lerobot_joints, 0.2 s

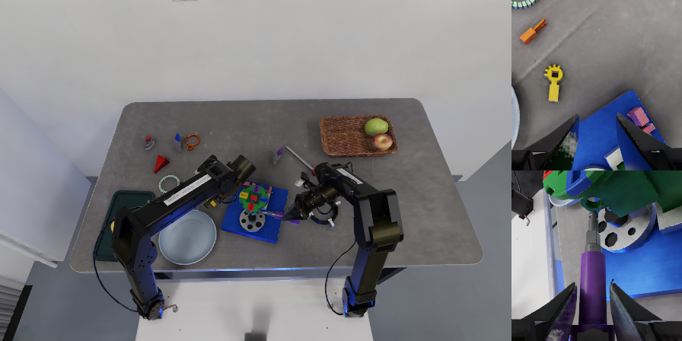R joints 9 105 68 -63 -57 -54, 259 -113 101, -27 80 -53, 72 -20 -67, 26. L joints -43 104 90 -59 -31 -87, 348 88 158, 50 19 -85, 67 -70 24, 29. Camera -121 -34 986, 53 2 -85, -1 -100 -3
{"right_j1.pos": 9.4, "right_j2.pos": 105.3, "right_j3.pos": 67.8, "right_j4.pos": -63.4, "right_j5.pos": -56.5, "right_j6.pos": -54.1, "right_grip.pos": 31, "left_j1.pos": -43.3, "left_j2.pos": 104.0, "left_j3.pos": 90.1, "left_j4.pos": -59.4, "left_j5.pos": -30.6, "left_j6.pos": -86.9, "left_grip.pos": 34}

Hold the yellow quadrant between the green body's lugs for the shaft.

{"right_j1.pos": 9.6, "right_j2.pos": 106.2, "right_j3.pos": 67.8, "right_j4.pos": -63.8, "right_j5.pos": -57.4, "right_j6.pos": -54.3, "right_grip.pos": 0, "left_j1.pos": -39.3, "left_j2.pos": 106.3, "left_j3.pos": 91.9, "left_j4.pos": -67.7, "left_j5.pos": -25.5, "left_j6.pos": -80.5, "left_grip.pos": 34}
